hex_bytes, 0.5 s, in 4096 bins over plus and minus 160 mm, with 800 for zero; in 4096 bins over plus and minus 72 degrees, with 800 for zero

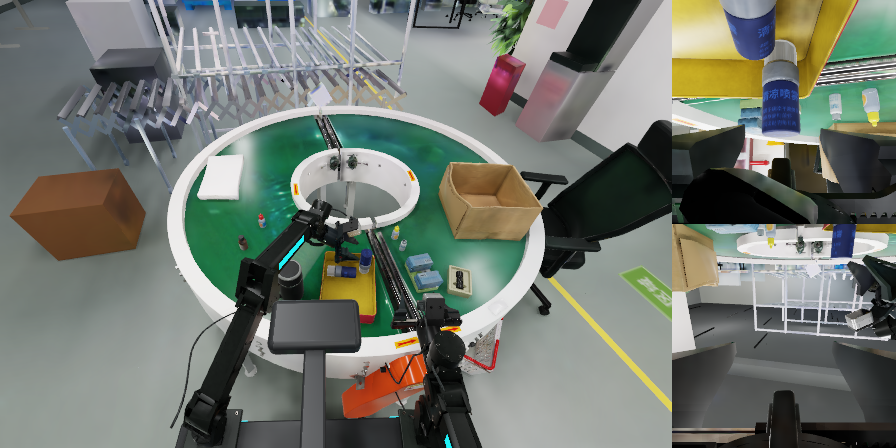R 241 678 393, -3 8 100, -100 1 -3, 83. L 91 756 612, 81 58 0, 0 -1 100, 62. Camera 870, 2 72 70, 100 -3 0

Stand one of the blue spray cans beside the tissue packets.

7FE80980480480380200180180080580080080042C
